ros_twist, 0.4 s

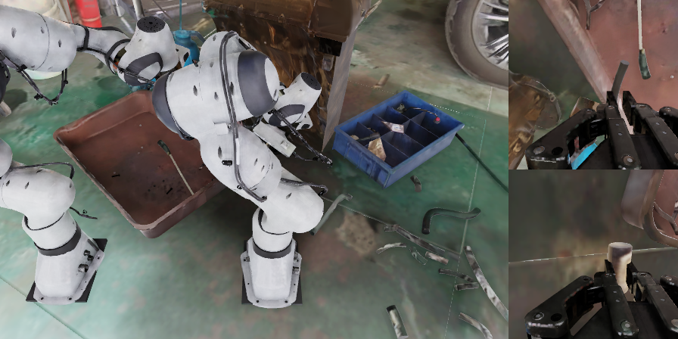R 334 -279 134, 13 38 -92, 41 82 39, 18. L 423 3 263, 29 0 -96, -32 94 -10, 14. Camera -535 -265 991, 68 1 -74, 1 -100 0

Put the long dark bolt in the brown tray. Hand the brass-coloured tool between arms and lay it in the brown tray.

right_twist: {linear: {x: -0.008, y: 0.241, z: 0.072}, angular: {x: 0.60, y: -0.19, z: 0.47}}
right_gripper: {position: 0.000}
left_twist: {linear: {x: -0.075, y: 0.188, z: -0.175}, angular: {x: 0.00, y: -0.01, z: 0.05}}
left_gripper: {position: 0.000}
